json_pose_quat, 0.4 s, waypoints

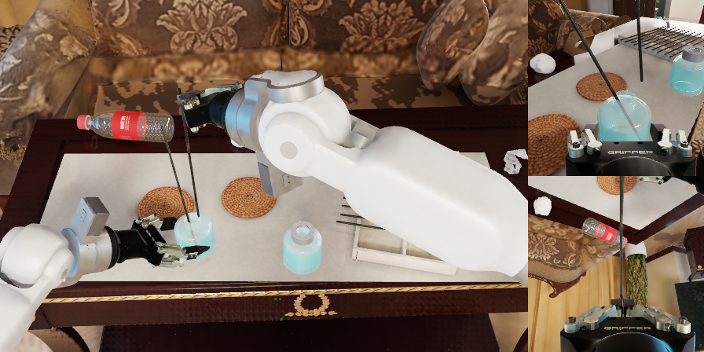R 687 133 340, 71 56 -41, -60 80 6, 2. L 673 143 34, 51 -70 -50, -81 -58 0, 68. Camera 8 -3 886, 69 2 -72, 1 -100 -2
{"right": {"position": [0.687, 0.133, 0.340], "rotation": [0.505, -0.248, 0.804, 0.195], "gripper": 0.002}, "left": {"position": [0.673, 0.143, 0.034], "rotation": [0.227, 0.770, -0.395, 0.447], "gripper": 0.068}}

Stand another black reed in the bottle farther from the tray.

{"right": {"position": [0.686, 0.147, 0.337], "rotation": [0.506, -0.272, 0.798, 0.183], "gripper": 0.000}, "left": {"rotation": [0.227, 0.770, -0.395, 0.446], "gripper": 0.058}}
